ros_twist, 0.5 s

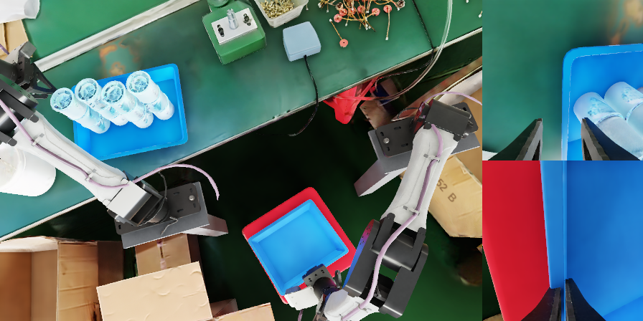R -244 4 -227, 39 15 -91, 87 26 42, 3. L 342 498 100, -9 -33 -94, -6 -94 33, 27. Camera -158 36 830, 26 7 -96, -26 -96 -14

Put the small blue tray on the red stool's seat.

right_twist: {linear: {x: -0.001, y: 0.000, z: 0.001}, angular: {x: 0.00, y: 0.01, z: 0.00}}
right_gripper: {position: 0.000}
left_twist: {linear: {x: 0.000, y: 0.000, z: 0.000}, angular: {x: 0.00, y: 0.00, z: 0.00}}
left_gripper: {position: 0.028}
